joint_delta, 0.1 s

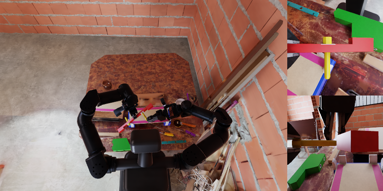R joints -83 -61 99 -108 -163 49 -9, 318 -44 236, -17 90 -41, -4 -42 -91, 17. L joints -111 24 -111 -95 -63 -76 4, 362 69 196, -21 -12 -97, 87 43 -24, 16. Camera -90 4 1328, 49 -1 -87, -4 -100 -1

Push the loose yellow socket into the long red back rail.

R500509499511501503503483 L500500500500500500500484
